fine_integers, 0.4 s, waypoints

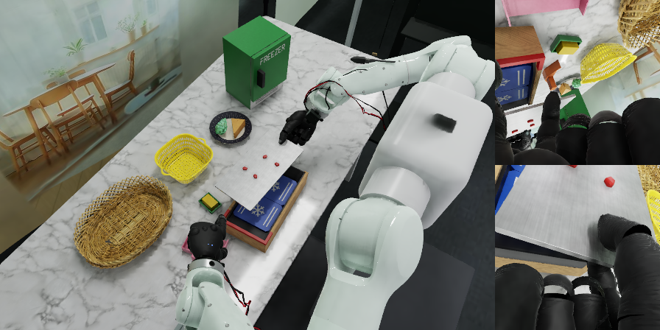R 358 -124 131, 46 89 -1, 1 1 100, 3, tips 14 -135 192, 6 -149 183, -10 -130 105, 7 -131 92, 23 -123 99. L 331 239 131, 13 -35 -93, 70 -63 34, 57, tips -43 109 208, -43 183 193, -21 130 100, -12 126 86, 11 123 92. Camera 24 545 1079, 32 -48 -82, -83 -55 0
35800,-12428,13079,4868,19659,19433,264,1401,-13494,19229,605,-14905,18304,-951,-13024,10543,681,-13121,9248,2333,-12316,9907,33067,23850,13142,25355,10820,-261,5679,-4265,10872,20823,-4289,18325,19289,-2073,12951,9984,-1175,12574,8559,1076,12261,9195

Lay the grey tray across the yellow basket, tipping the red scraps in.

43387,-17403,13471,7070,18564,17108,0,1384,-13520,19226,605,-14909,18307,-952,-13026,10541,681,-13121,9248,2333,-12316,9906,33082,23842,13161,25340,10837,-250,5889,-4205,10833,20829,-4282,18318,19289,-2074,12951,9984,-1175,12574,8559,1075,12262,9193
